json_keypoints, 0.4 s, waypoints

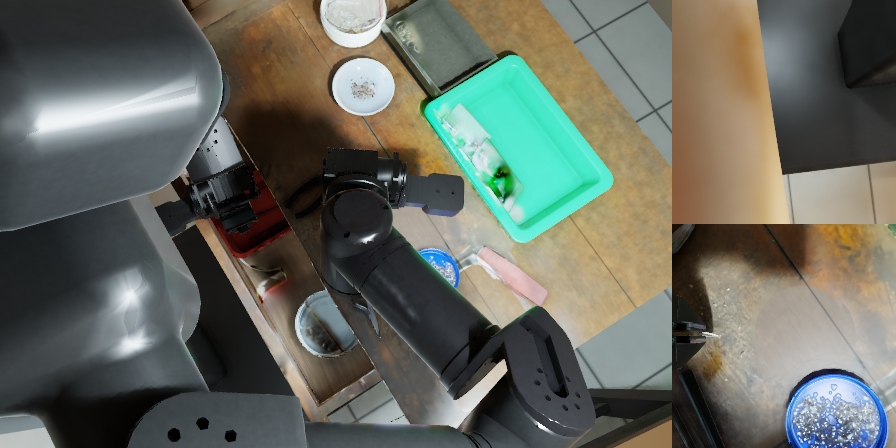R 279 -41 41, 0 1 -100, -59 -81 -1, 2. L 129 115 -168, -1 1 -100, 14 99 1, 16. Camera 126 -227 961, 13 21 -97, 85 -52 0
{"right": {"points": [278.7, -42.0, 160.5, 285.7, -31.7, 40.6, 272.6, -49.8, 40.4]}, "left": {"points": [129.7, 114.1, -48.0, 131.5, 132.7, -167.9, 126.5, 96.9, -168.1]}}

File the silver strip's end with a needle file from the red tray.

{"right": {"points": [278.9, -42.4, 160.7, 285.2, -33.3, 40.8, 273.4, -49.4, 40.6]}, "left": {"points": [133.5, 112.4, -47.8, 136.6, 130.2, -167.7, 131.9, 95.7, -167.8]}}
